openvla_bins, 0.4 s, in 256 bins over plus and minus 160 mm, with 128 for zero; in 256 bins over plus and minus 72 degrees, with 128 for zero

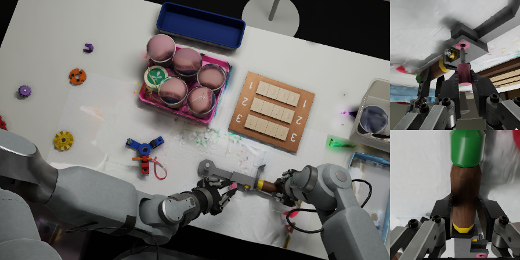R 215 159 1295, -26 14 96, -30 93 -22, 28. L 102 146 1249, 64 -16 75, -44 -88 19, 13. Camera 1317, 0 -22 -97

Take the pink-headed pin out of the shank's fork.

128 128 128 128 128 128 0 112 129 127 103 127 117 0
